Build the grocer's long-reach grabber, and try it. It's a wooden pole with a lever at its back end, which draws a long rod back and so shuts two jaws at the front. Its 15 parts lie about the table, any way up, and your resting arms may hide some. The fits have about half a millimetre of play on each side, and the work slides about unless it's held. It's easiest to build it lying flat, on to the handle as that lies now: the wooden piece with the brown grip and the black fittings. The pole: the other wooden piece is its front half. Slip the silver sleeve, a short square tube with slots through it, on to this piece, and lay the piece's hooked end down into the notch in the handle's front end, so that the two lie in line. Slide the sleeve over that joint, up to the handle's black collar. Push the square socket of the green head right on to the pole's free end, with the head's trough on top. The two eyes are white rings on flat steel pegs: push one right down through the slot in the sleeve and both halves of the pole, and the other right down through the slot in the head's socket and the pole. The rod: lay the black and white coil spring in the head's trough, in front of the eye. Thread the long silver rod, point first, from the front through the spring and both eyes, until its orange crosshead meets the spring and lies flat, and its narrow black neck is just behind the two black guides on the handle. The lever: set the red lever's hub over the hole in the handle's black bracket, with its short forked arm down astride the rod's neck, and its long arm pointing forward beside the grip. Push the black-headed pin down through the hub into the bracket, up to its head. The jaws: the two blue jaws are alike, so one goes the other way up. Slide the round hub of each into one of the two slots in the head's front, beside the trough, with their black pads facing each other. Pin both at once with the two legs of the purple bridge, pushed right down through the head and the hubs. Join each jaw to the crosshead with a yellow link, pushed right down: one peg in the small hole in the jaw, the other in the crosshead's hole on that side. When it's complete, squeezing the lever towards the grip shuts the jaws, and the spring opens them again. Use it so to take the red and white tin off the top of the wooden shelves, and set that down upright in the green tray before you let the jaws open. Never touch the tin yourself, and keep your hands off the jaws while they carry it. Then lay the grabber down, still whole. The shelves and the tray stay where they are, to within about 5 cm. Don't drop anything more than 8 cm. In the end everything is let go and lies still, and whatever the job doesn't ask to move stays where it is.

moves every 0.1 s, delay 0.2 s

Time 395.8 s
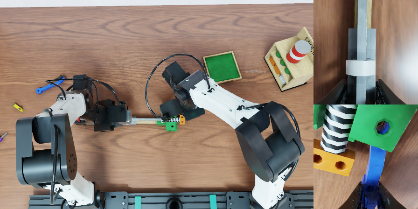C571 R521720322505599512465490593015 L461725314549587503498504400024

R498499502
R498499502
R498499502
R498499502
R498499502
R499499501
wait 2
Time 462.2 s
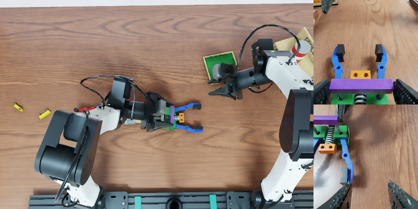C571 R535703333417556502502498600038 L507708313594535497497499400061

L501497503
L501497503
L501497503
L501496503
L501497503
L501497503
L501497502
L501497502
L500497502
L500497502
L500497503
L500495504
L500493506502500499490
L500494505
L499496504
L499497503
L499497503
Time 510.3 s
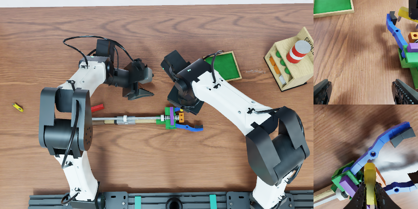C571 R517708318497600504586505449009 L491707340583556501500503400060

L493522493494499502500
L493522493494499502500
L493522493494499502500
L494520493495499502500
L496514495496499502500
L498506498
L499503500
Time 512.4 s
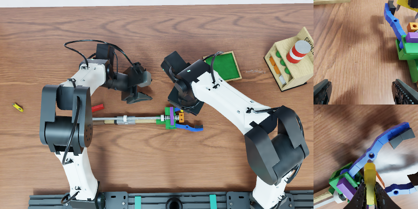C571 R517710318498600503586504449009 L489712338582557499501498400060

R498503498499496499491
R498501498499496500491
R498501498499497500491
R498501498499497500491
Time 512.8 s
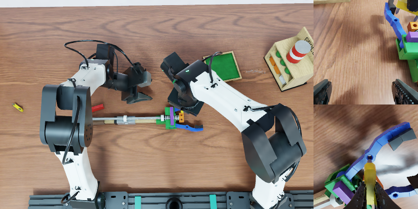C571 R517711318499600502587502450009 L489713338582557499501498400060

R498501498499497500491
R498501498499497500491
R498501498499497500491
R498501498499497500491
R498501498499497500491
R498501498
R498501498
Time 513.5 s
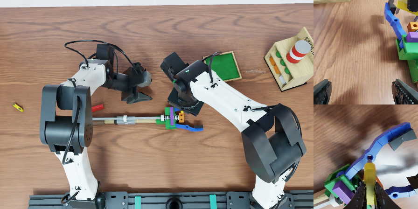C571 R517711318499600502587502451009 L489713338582557499501497400060

R498501499
hold
hold
hold
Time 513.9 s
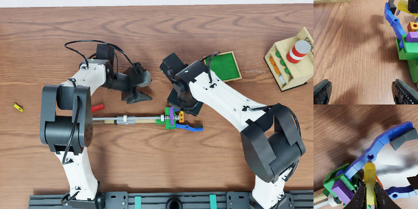C571 R517712317499600502588502453009 L489713338582557499501497400060

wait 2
R499499500
R499500500
R499501500499500500491
R499501499
R499501500
R498499501
R498498501
R498498501
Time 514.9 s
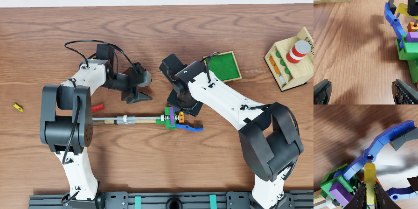C571 R516713317499600501588501453009 L489713338582557499501497400060

R498498501
R499498501
R499498501
R499498501
R499498501
R499498502
R499498501
R499498501
R499498502
R499498501
R499498501
R499498502
R499498502
R499498502
R499498502
R499498502
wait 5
R501500500
R501500499
R501501499
R502501499499500499491
R502501498
R502501499
R501502500
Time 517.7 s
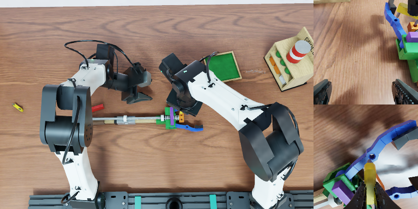C571 R516712317499600501588501453009 L489713338582557499501497400060

R501502500
R501502500
R501501500
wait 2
R501502499500500499507
R502503499
R502505499499500498500
R503508498
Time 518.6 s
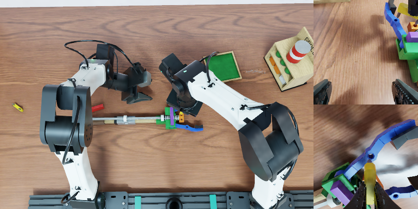C571 R517712317499600500588501453009 L489713338582557499501497400060

R503509498498500498500
R503509498498500498500
R502510499
R501510500
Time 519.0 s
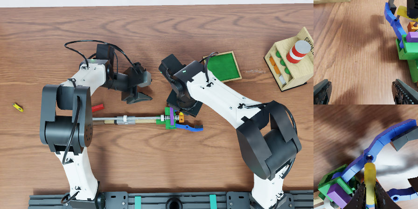C571 R517714317500600499588499453010 L489713338582557499501497400060

R501509500
R501508500499500498500
R501506500
R501504500
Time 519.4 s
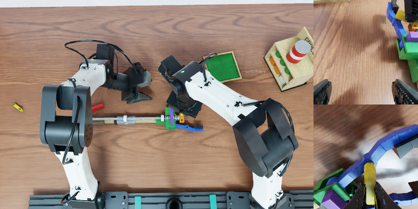C571 R517716316502600497588497453010 L489713338582557499501497400060

R500502501
R500502501
R500502501
R501502501
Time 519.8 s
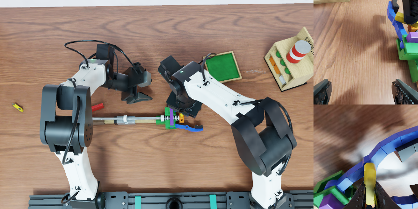C571 R517717316502600497588496453010 L489713338582557499501497400060

R501502501
R501502500
R501502500
R501502500
R501502500
R501502500
R501502500
R501502500
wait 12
R501501500500500500518
R501501499500500500518
R501500499500500500510
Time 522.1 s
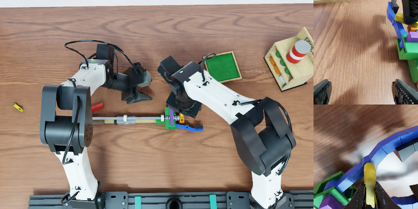C571 R517718317503600497588496453017 L489713338582557499501497400060

R500497499
R500497499
R500497499
R500491499501500501500 L500488500500500500527
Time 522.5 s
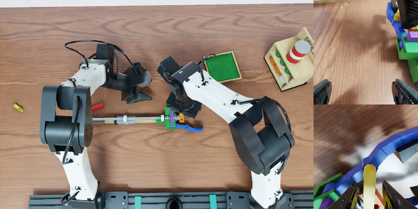C571 R517718317503600497588495453026 L489713338582557499501497400060

R500485499502500502500 L500476500500500500527
R499476500503500502500 L494457502498496501513
R498467501503501503500 L488438508499492501500
R497458503504501503500 L469440512493480503500
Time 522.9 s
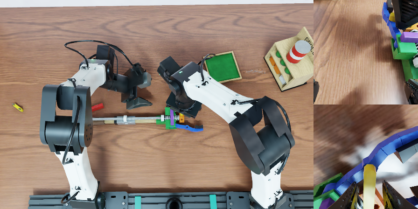C571 R518718316504600496588495453026 L489712334581558494501489401087

R494450507506501505500 L451454512485469505500
R494452507507501505500 L438473506474459506500
R495457506506501505500 L434485501468454506500
R496468504505501504500 L434490496465451504500
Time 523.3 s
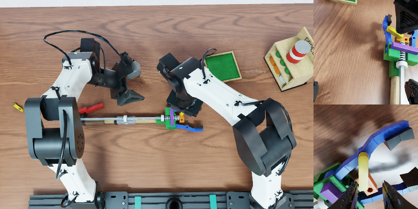C571 R518710316505600495588493453026 L476699337579561506527475407087

R497475503505501504500 L434492493463450502500
R497478503505501504500 L433493492463448500500
R498479502505501504500 L433493492465447499500
R498478502505501504500 L433492492466446498500
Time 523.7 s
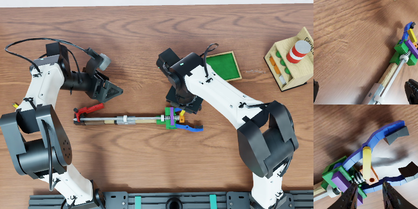C571 R517708316504600496588494453026 L454699335570568520566447447087

R498478502504501504500 L433491491467446497500
R498479502504501504500 L432490493468444496500
R498479502504501504500 L429487497471443496500
R498479502504501504500 L428487499472442495500
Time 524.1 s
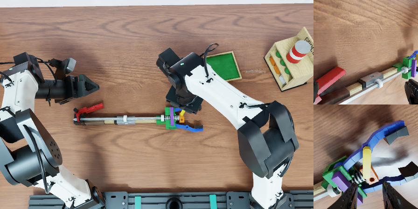C571 R517707316504600496588494453026 L433700330559575528576436512087

R497479502504501504500 L428489497472441494500
R498479502504501504500 L428494496472440492500
R498479502504501504500 L428496494472439491500
R497479502504501504500 L427496493474438490500
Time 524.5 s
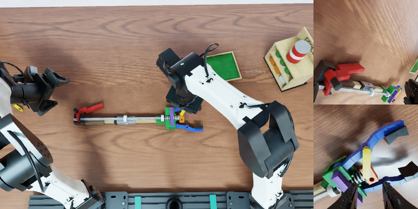C571 R517707316504600496588494453026 L412698329545581536548443567087

R497479502504501504500 L427495493475438490500
R497479503505501504500 L427494492477437490500
R497479503505501504500 L427495492478436490500
R498479502504501504500 L428496490479435490500
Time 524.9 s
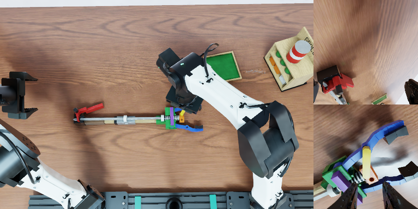C571 R517707316504600496588494453026 L391698328532587538491463593087

R498479502504501504500 L428496489480434490500
R497479503505501504500 L441509490483444492500
R497479502505501504500 L453520492487455494500
R498479502504501504500 L474531495490471495500
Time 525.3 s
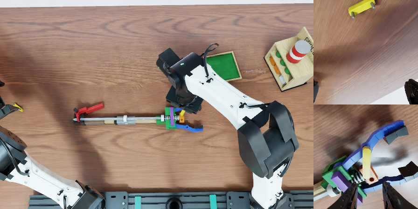C571 R517707316504600496588494453026 L371699326519592535435485575087

R498479502504501504500 L485535499492483497500
R498479503505501504500 L494533499494491498500
R497479503505501504500 L501534498494496497500
R498480502504501504500 L503527497494497497500
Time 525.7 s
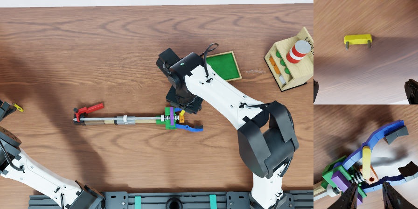C571 R517707316504600496588494453026 L365709327517593533420494559087

R498479502504501504500 L501519497495498499500
R498479503505501504500 L500510498497498501500
R497479502505501504500 L500505498497499501500
R498479502504501504500 L500503498497499501500
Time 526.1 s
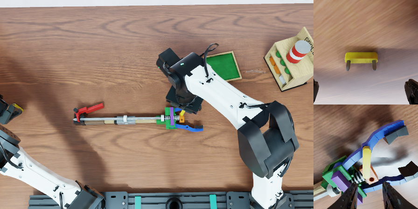C571 R517707316504600496588494453026 L366716327519593531418498558087

R498479503504501504500 L500502498
R498479503505501504500 L500502498
R498479503505501504500 L500502498
R498479502504501504500
R498479502504501504500
R498479503505501504500
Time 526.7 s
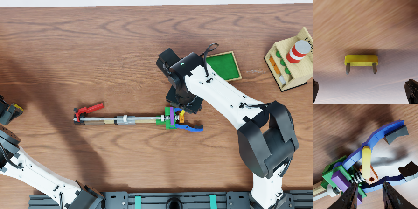C571 R517707316504600496588494453026 L366717326519593530418498558087

R498480503505501504500
R498480502504501504500
R498479502504501504500
R498480502504501504500
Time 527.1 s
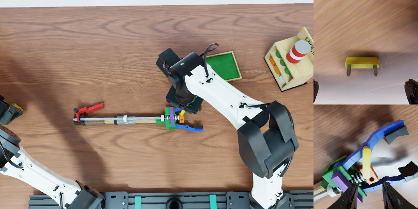C571 R517707316504600496588494453026 L366717326518594528418499557087

R498480503505501504500
R498479502505501504500
R498479502504501504500
R498480502504501504500
R498480503504501504500
R498480502504501504500
R498480502504501504500
R497480502504501504500
R498480502504501504500
R498480503504501504500
R498480502504501504500
R498480503504501504500
R498480502504501504500 L500503501
R498480502504501504500 L500507502
R498480502504501504500 L501512502
R498480502504501504500 L502514502500500498500
